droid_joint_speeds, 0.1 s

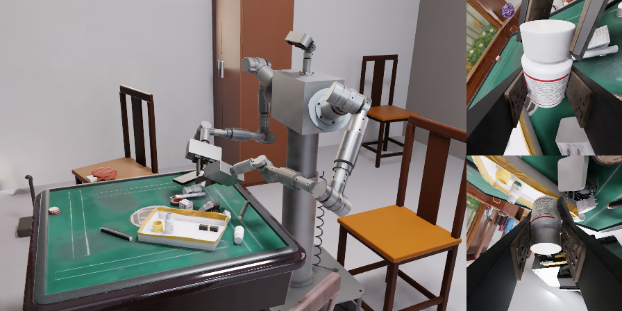R joints 105 -125 -78 -96 46 74 89, 421 9 151, 32 85 -43, -92 16 -36, 29. L joints 56 73 -24 -110 16 41 -31, 434 38 127, 59 -66 -47, -78 -31 -54, 35. Camera 902 1674 862, -33 -88 -34, -94 35 0

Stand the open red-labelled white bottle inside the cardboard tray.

[-0.01, 0.29, -0.25, 0.00, 0.18, -0.18, 0.25, 0.78, -0.01, 0.00, 0.00, 0.01, -0.01, 0.00, 0.00, 0.68]
